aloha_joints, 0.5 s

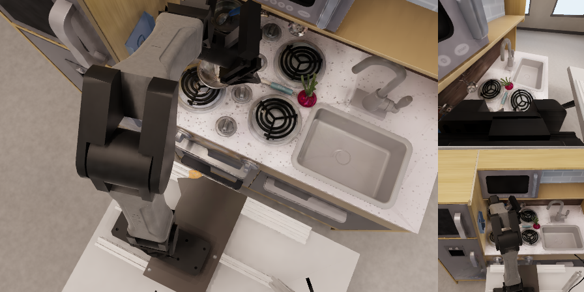R joints 13 107 71 -39 58 74, 389 -37 148, 32 -80 -51, -93 -36 -2, 30. Camera 70 -100 813, 21 10 -97, 42 -91 0
[0.220, 1.874, 1.239, -0.674, 1.008, 1.289, 0.40]

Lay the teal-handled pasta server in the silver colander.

[0.196, 2.163, 1.218, -0.639, 1.175, 1.755, 0.40]
